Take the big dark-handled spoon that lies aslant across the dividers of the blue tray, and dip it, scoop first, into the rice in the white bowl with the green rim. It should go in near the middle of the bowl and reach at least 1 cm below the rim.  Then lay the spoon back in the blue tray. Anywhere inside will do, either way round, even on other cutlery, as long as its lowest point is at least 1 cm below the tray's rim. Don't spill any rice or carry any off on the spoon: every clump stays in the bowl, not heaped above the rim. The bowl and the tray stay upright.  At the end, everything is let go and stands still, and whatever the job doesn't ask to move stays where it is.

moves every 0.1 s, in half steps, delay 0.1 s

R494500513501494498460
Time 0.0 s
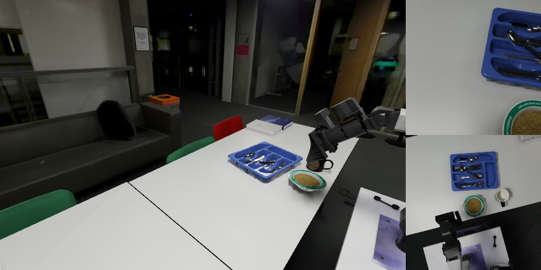C522 R606594425445567551567499574075

R488500526502490494460
R472504563503476488466
R461516591505464482488
R458536613504452479507
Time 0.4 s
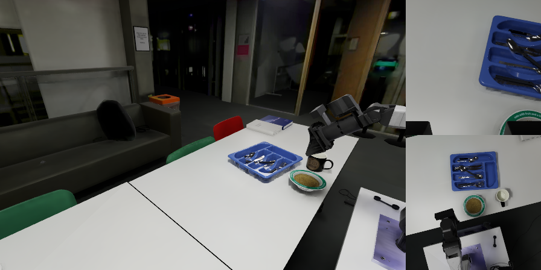C522 R603591432444566550564495577023

R459548619506444480500
R466556623508440484500
R471560624509438487500
R479572625511438490500
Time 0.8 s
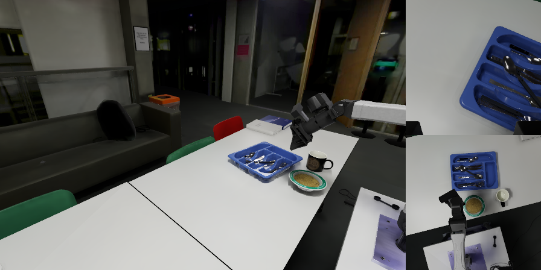C522 R598597455441570541546487588026

R487580625510438495500
R500594619513438499500
R506602616513440501500
R515608607516442505500
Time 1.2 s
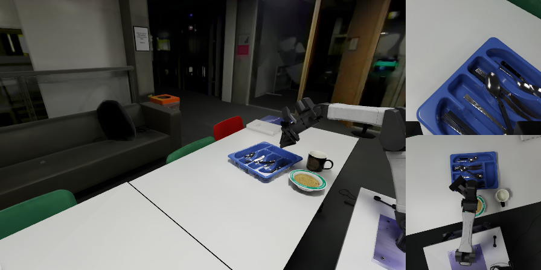C522 R597607479433568531522478595026

R518610602516446508500
R522602581515452510500
R521594563514458511500
R515574536510466511500
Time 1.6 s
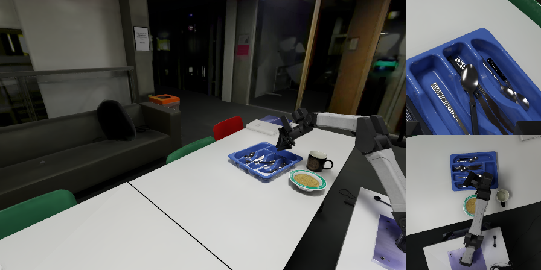C522 R602622499425563523503469595026

R507556519506472509500
R498538499501480506500
R492528490497486505500
R489526484492490502500
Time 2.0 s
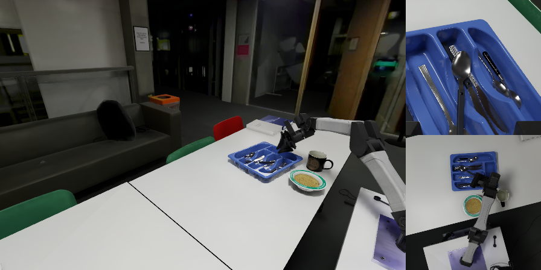C522 R606627505421558520495462592026

R492530483490494501500
R494532484490496501500
R495538482488496500500
R495538482488496500500
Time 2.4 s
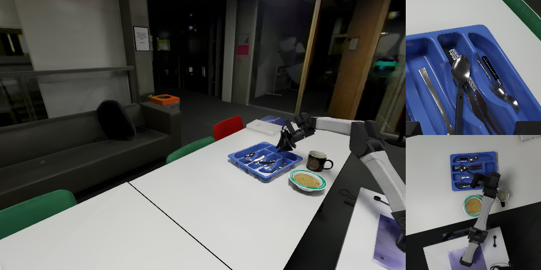C522 R605626505420557519493460592026

R496536483489498498500
R499526487491498499500
R498512492
hold
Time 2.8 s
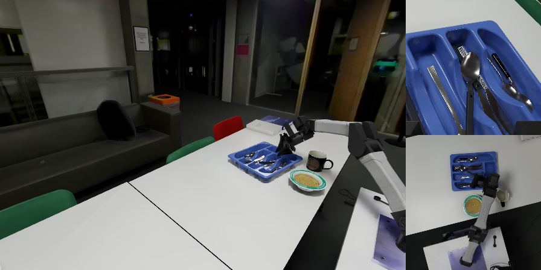C522 R604631503420558515492465593026

R499494502
R501492503
R501494503
R501494503
R501494503
R501494503
R501494503
R501494503
R501494503
R480500506504502500500
R457506508506502502500
R430514512509502501500
R415526514509504501500
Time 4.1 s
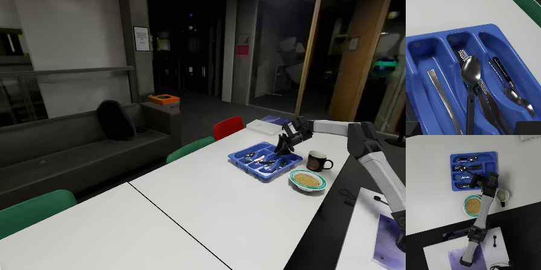C522 R601631503419557514491464593026

R417540518507506500500
R430548524504510500500
R456550531501512498500
R473542538501512498500
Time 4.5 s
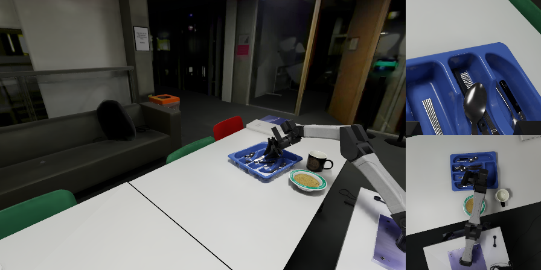C522 R586637502418556513488462592026

R488532540501512498500
R500530533499510497500
R507530526496510495500
R511532519494510494500
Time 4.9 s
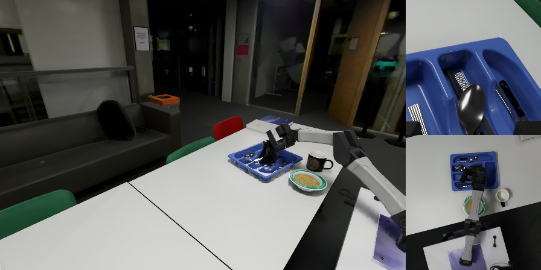C522 R582642505418556514490461592026

R514528511492508495500
R515524507492508495500
R513518506493508496500
R512514503495508497500
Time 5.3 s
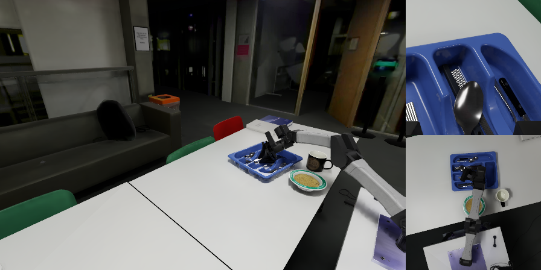C522 R582644507418556514490462592026

R513512506496508495500
R513514506496508495500
R509510504498506496500
R508510503
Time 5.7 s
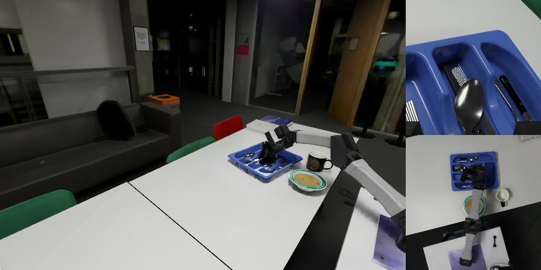C522 R583644507419557515491463593026

R504508500
R504506500
R503506499
R501506498
